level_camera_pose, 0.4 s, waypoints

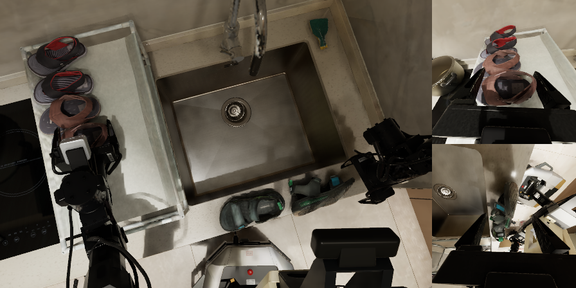R 372 728 8, -17 96 -21, 39 -13 -91, 88. L -263 611 120, -30 28 91, 95 17 26, 94. Camera 1054, 3 99 15, 100 -3 0
R593682252483596479539487409088 L434653280470528591595517526094

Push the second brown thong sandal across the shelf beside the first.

R597683252484596479538487408088 L432653280469528591595516527094
